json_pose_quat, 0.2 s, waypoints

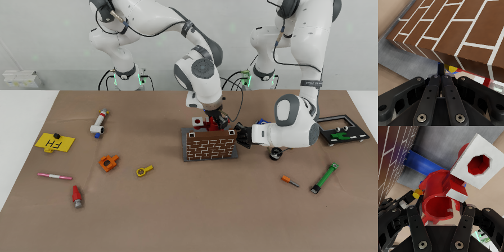R 470 81 123, -15 21 -96, -82 -57 0, 60. L 509 144 78, -43 -62 -66, -40 -52 75, 0. Camera 1058 -40 876, -60 1 -80, 0 100 1
{"right": {"position": [0.470, 0.081, 0.123], "rotation": [0.059, -0.879, 0.458, 0.119], "gripper": 0.060}, "left": {"position": [0.509, 0.144, 0.078], "rotation": [0.398, 0.864, -0.285, -0.117], "gripper": 0.000}}

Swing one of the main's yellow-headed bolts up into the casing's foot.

{"right": {"position": [0.469, 0.081, 0.119], "rotation": [0.054, -0.878, 0.460, 0.117], "gripper": 0.020}, "left": {"position": [0.508, 0.143, 0.073], "rotation": [0.402, 0.861, -0.282, -0.130]}}
